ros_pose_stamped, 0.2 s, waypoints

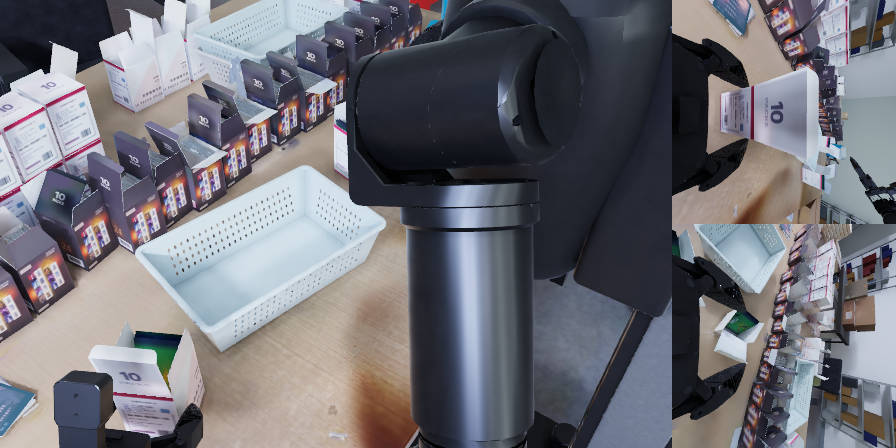R 377 -332 229, 77 22 -59, 28 -96 0, 92. L 311 344 59, 43 -77 -47, -87 -49 0, 92. Camera -147 578 770, 44 -60 -67, -81 -59 0
right_pose: {position: {x: 0.3768, y: -0.3322, z: 0.2289}, orientation: {x: -0.884, y: -0.125, z: -0.446, w: 0.062}}
right_gripper: {position: 0.0924}
left_pose: {position: {x: 0.3106, y: 0.3445, z: 0.0589}, orientation: {x: 0.738, y: -0.435, z: 0.446, w: 0.260}}
left_gripper: {position: 0.0924}

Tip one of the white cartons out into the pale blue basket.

left_pose: {position: {x: 0.3124, y: 0.3419, z: 0.0578}, orientation: {x: 0.738, y: -0.433, z: 0.445, w: 0.263}}
left_gripper: {position: 0.0871}
